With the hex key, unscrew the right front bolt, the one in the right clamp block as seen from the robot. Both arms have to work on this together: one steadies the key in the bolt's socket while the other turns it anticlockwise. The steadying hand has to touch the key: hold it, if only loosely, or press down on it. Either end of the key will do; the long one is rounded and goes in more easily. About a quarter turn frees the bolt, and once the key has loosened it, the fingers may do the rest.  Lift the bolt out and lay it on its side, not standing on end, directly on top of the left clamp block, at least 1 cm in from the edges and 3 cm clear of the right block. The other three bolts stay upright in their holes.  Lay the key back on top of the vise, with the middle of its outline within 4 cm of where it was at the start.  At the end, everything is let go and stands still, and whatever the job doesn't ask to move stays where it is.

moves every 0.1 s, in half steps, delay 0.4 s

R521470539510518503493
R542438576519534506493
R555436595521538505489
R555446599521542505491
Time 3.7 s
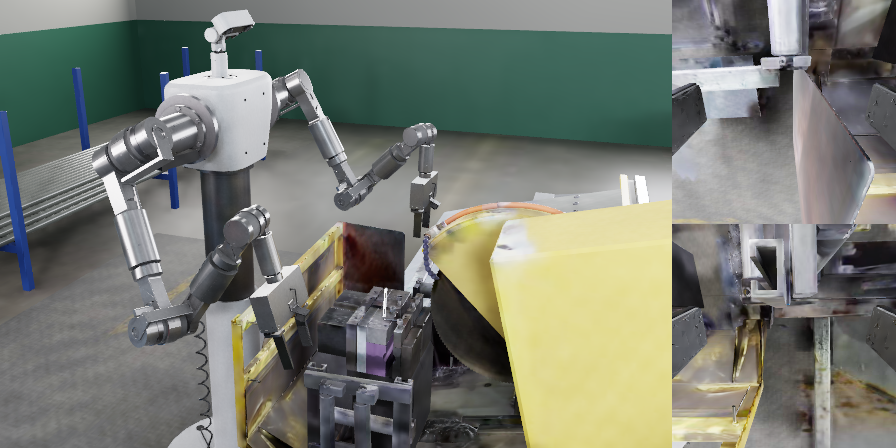C520 R480703590526596491465501406094e413687599 L568702782499600499463498407094e518674809

R555468606525544506487
R557490611528548507489e558480596
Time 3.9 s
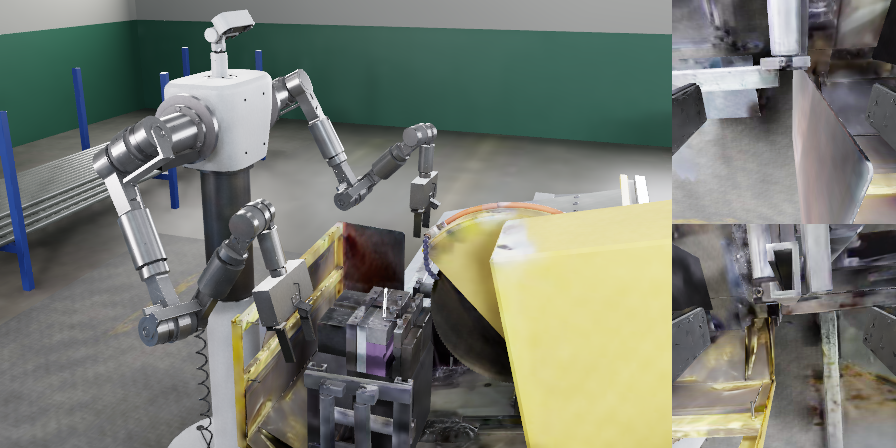C520 R481701593524597493459503409090e417686601 L568702782499600499463498407094e518674809

R555504616526550508486e540484605
R553510613526548508488
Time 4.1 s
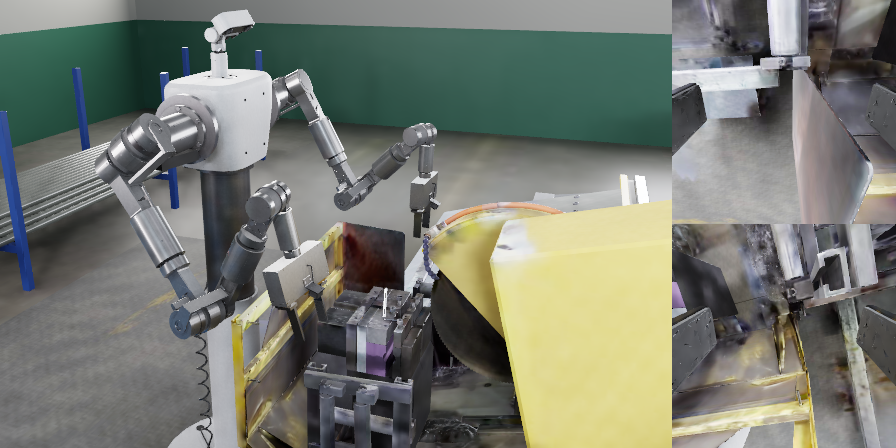C520 R487694603522598497446509417083e431683607 L568702782499600499463498407094e518674809

R552512615528548507486
R552512615528548507489
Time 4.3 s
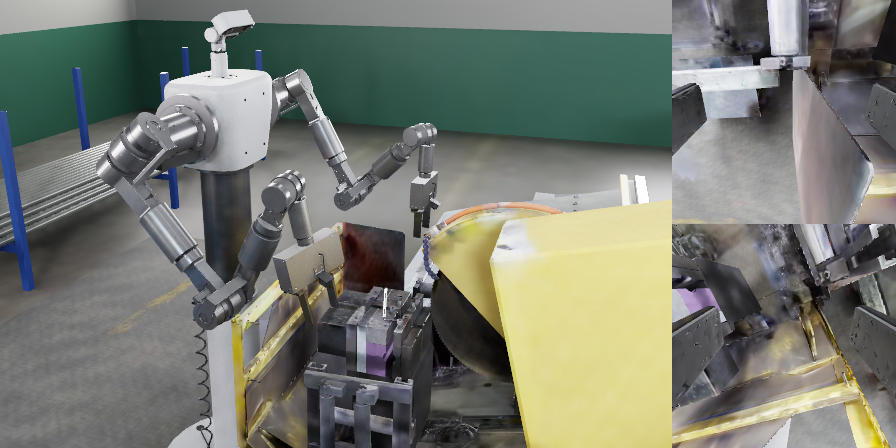C520 R494690617519598504428517433073e442679620 L568702782499600499463498407094e518674809

R552514615528548507487
R555514616528548507489
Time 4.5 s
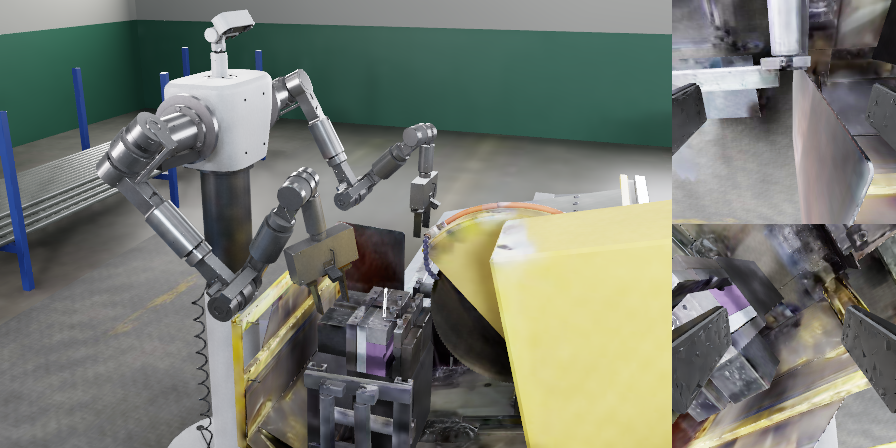C520 R500691629518598510416520450063e446677631 L568702782499600499463498407094e518674809

R555520612526546508488e491486565
R558528609524542508490e487492545
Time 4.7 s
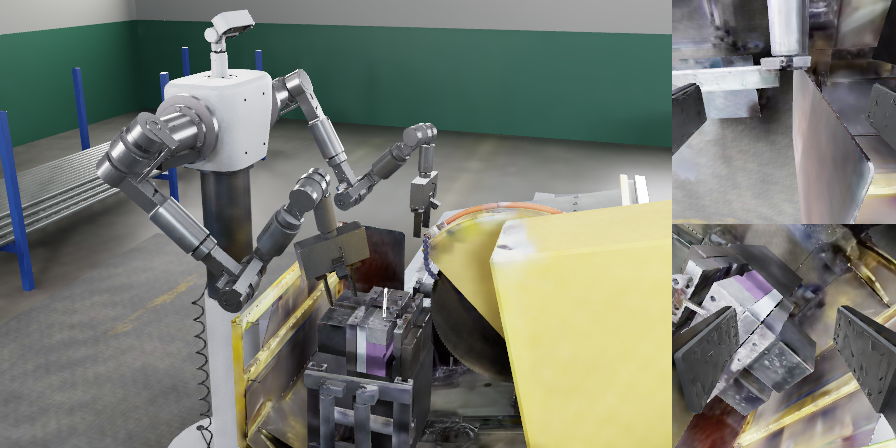C520 R506692641518597517407522470054e447675644 L568702782499600499463498407094e518674809

R560540595519534506491
R562546588517530505494
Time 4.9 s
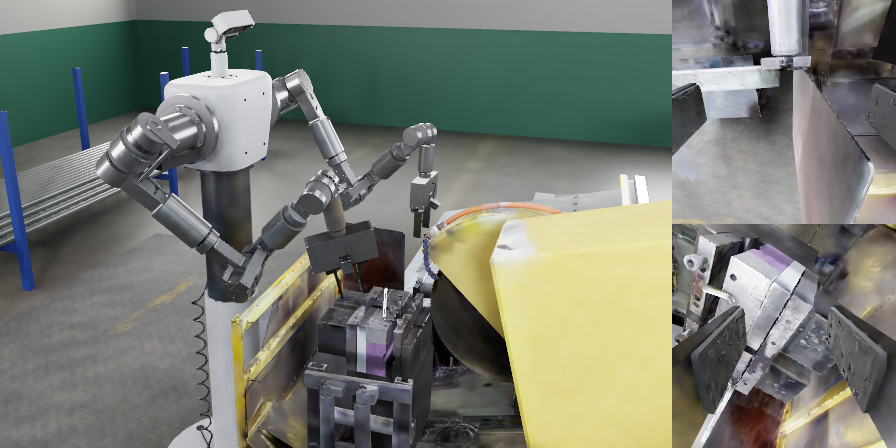C520 R512694653520595523403522491044e447673655 L568702782499600499463498407094e518674809

R550540569512522504495e495506498
R537532550510516503500e499506492
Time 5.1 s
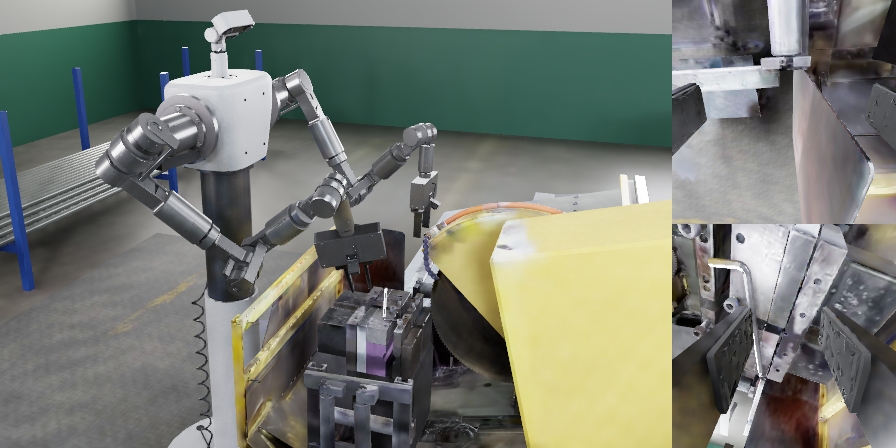C520 R518697665522593529402519511036e446672662 L568702782499600499463498407094e518674809

R520516525504508501500
R504504505
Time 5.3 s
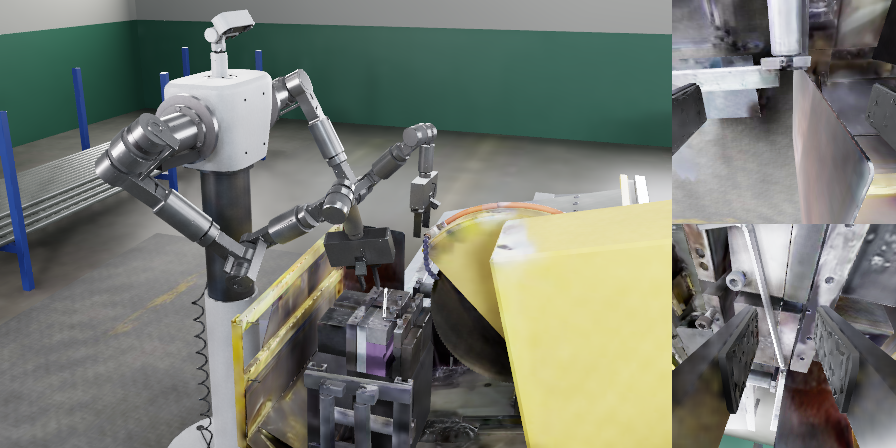C520 R525701674524592532405516525031e444671666 L568702782499600499463498407094e518674809

hold
hold
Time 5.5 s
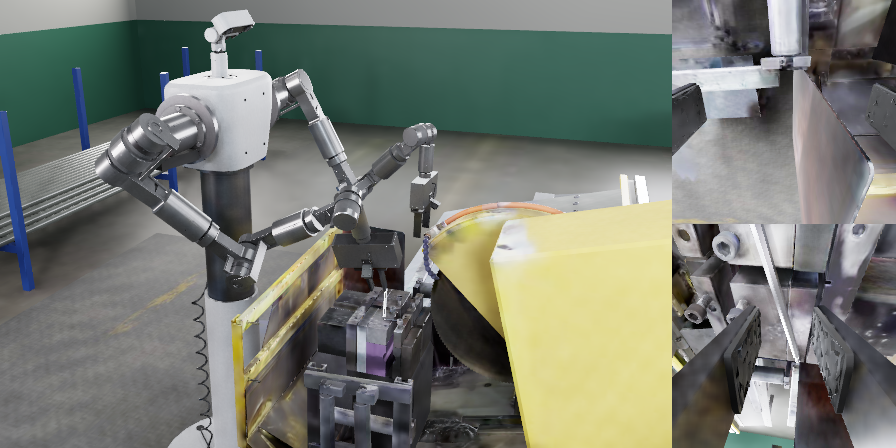C520 R530705682525590535407513533028e444672666 L568702782499600499463498407094e518674809

R506518494503498501500
R512536485
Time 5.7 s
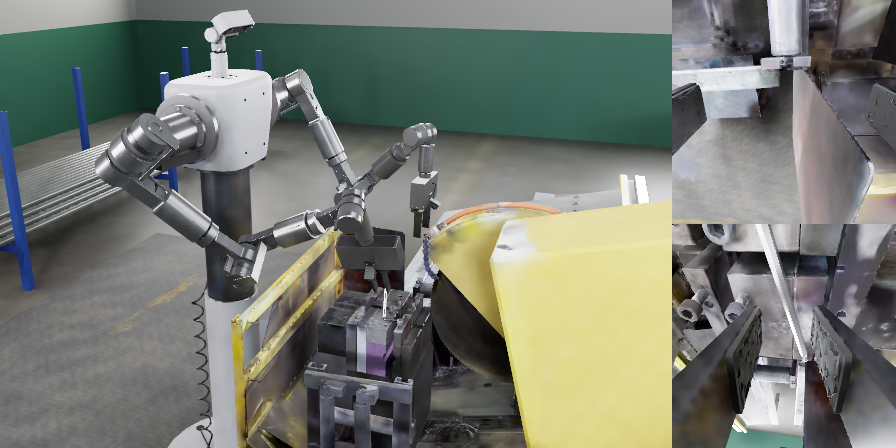C520 R532707684526590535407513535027e444672666 L568702782499600499463498407094e518674809

R510536486503500501500e498518454
R505530492e498522448
R503526490500498500495
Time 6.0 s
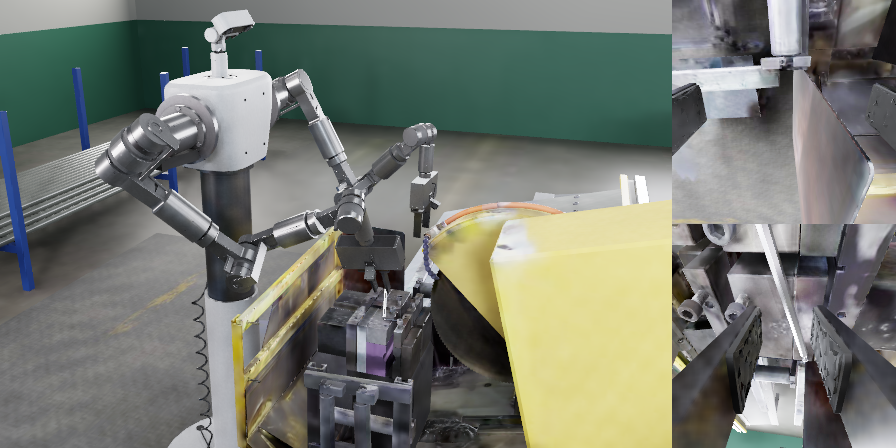C520 R532707683525590535407513535027e444672666 L568702782499600499463498407094e518674809

R501518496500500500495
R500514500
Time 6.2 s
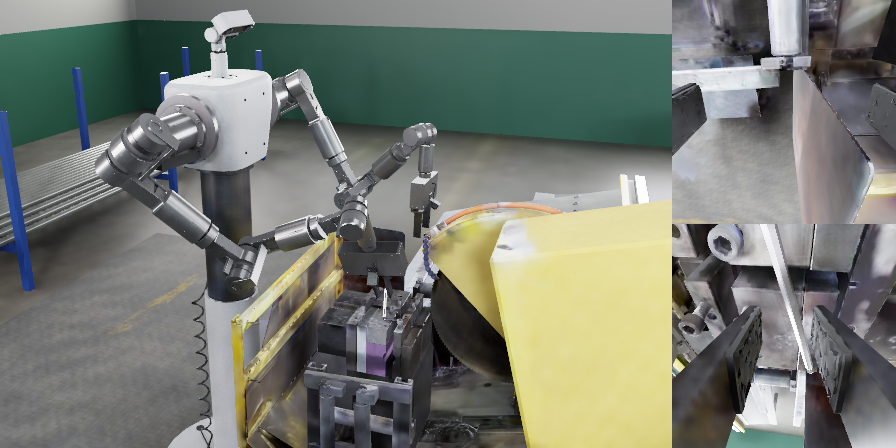C520 R533711682525590536407512534027e444673663 L568702782499600499463498407094e518674809

R500512500e499512462
R500506500500500500477e501512461
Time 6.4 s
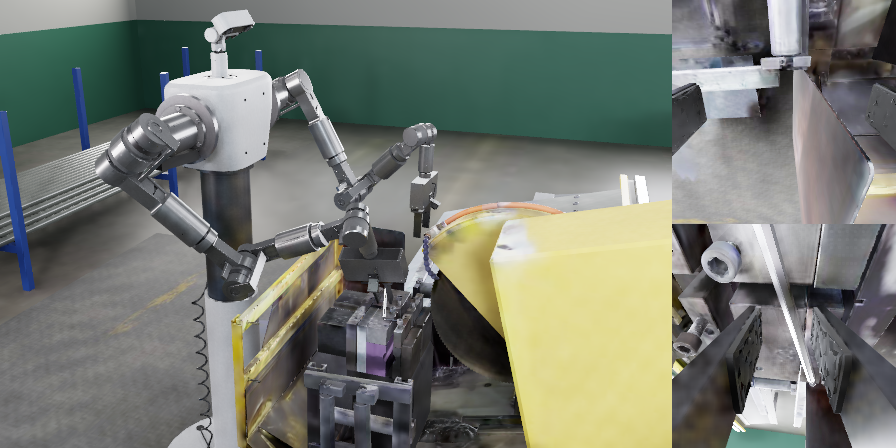C520 R534714681525590537407512534026e443675658 L568702782499600499463498407094e518674809

R499502498500498500477
R499500498500500500492
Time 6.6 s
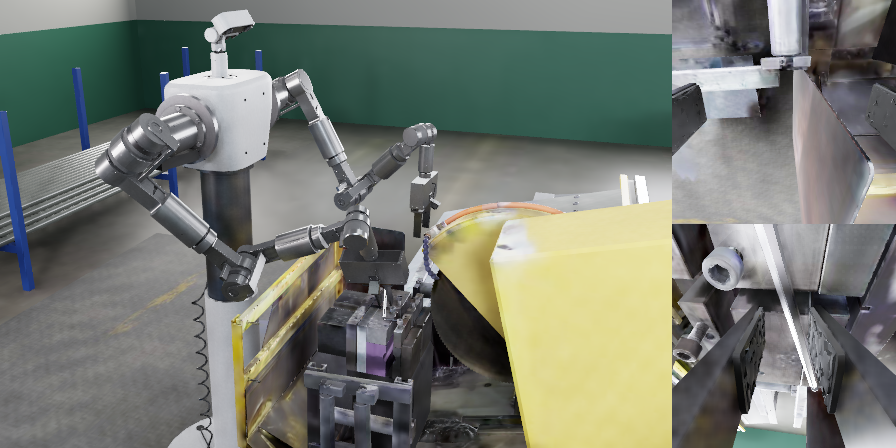C520 R534715681525589537407512534024e443676657 L568702782499600499463498407094e518674809

R500500500500500500493
R500500500500500500493
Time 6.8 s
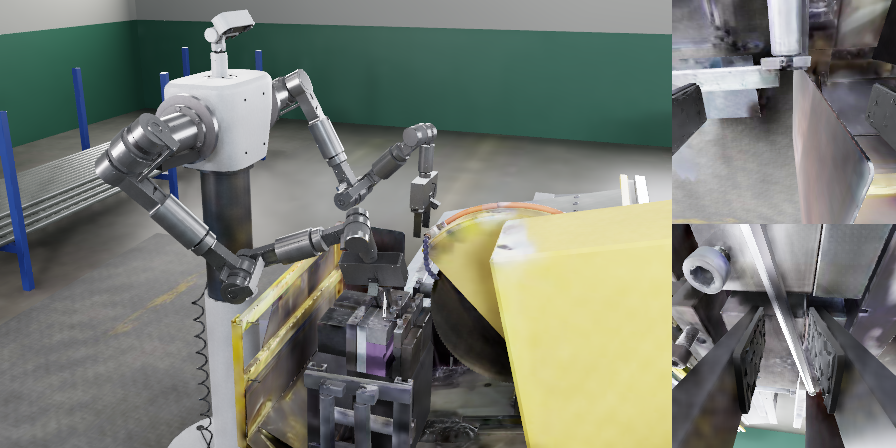C520 R534717681525589537407511534016e443677654 L568702782499600499463498407094e518674809

hold
hold
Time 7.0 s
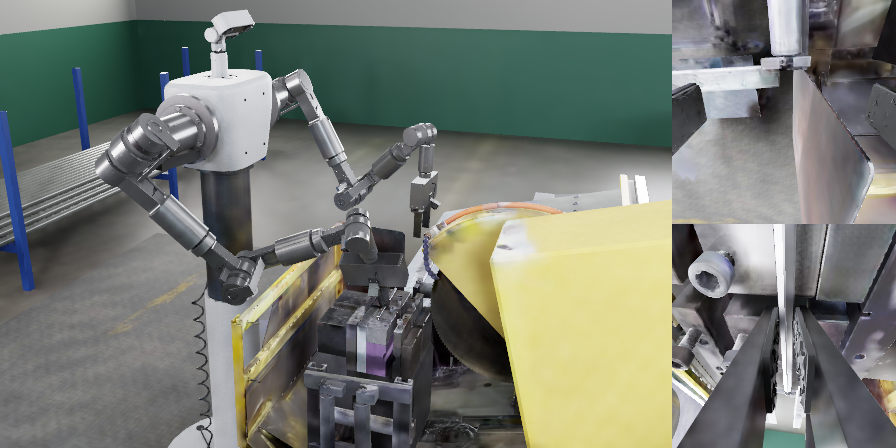C520 R534717681525589537407512534008e443677652 L568702782499600499463498407094e518674809

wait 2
R499460498488488491493 L508482482497506497494
R499418496476474481493 L517464464492510495494
R498428494467464474493 L519460457491512493491
R495452491461460469493e506508451 L516462456491514493492
R492460490459458468493e504512439 L508470450489514493490
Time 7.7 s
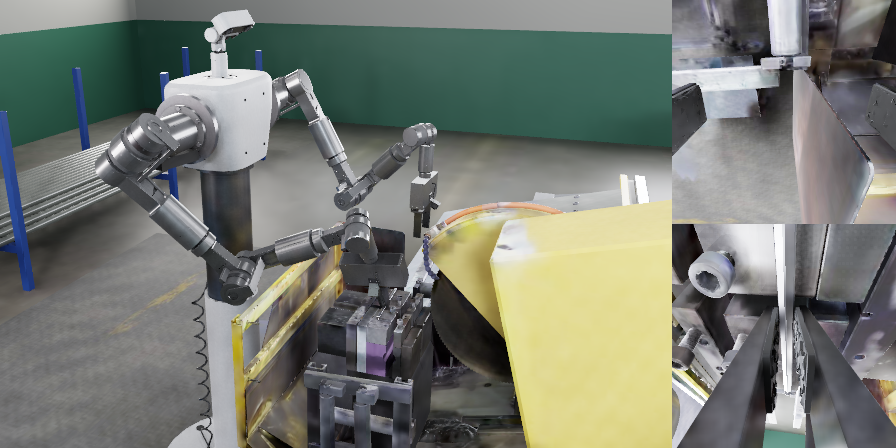C520 R534717681525589537407512534008e443677652 L568702782499600499463498407094e518674809

R493460488459458468493 L503478444488514491492
R496460489459458468493 L498484441490514491490
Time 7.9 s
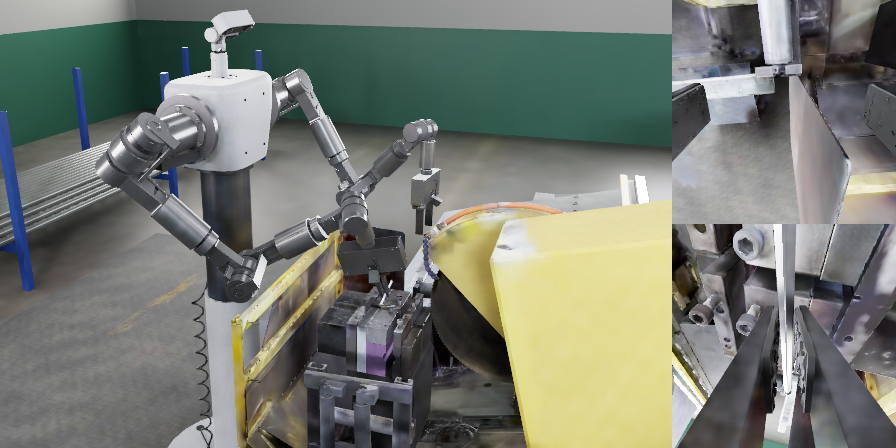C520 R534707681529591530405524519008e445677651 L570698778501600496459496409087e521671807

R494460489459458468493 L493488441491514493491
R497462491459458470493 L493490439489514493490
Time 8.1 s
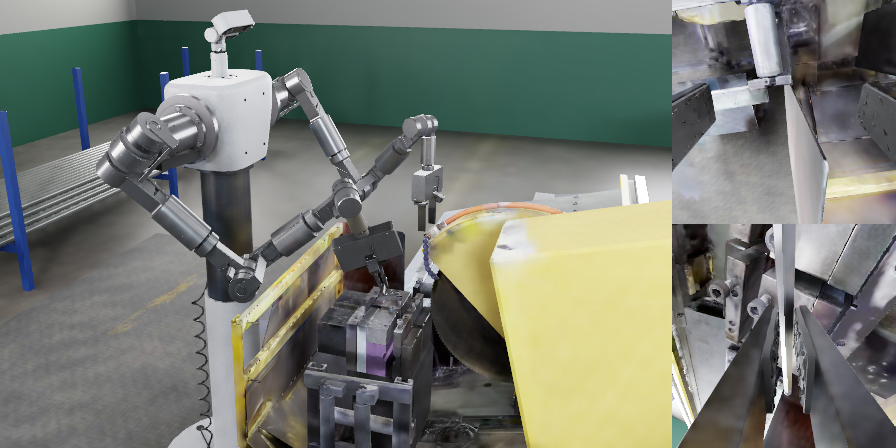C520 R533702680536591521407537499008e445677646 L572694773503600492454494411080e522670804

R498466490459458470493e503500433 L493492439489514493492
R505470485461458467493e499500426 L490494442489514493490
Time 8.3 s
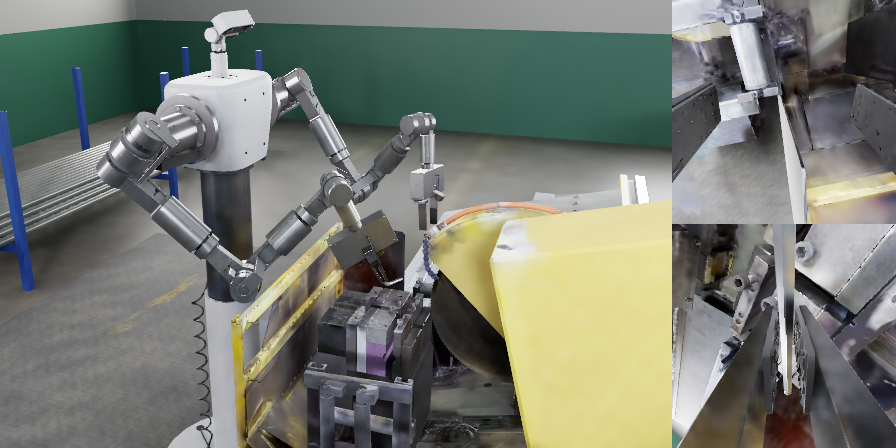C520 R532697679544589514414546477008e445678641 L572692767506599487449492414074e522669802

R511476483461458467493 L490494442488514491492
R513480483459458468493 L487496441488516491490
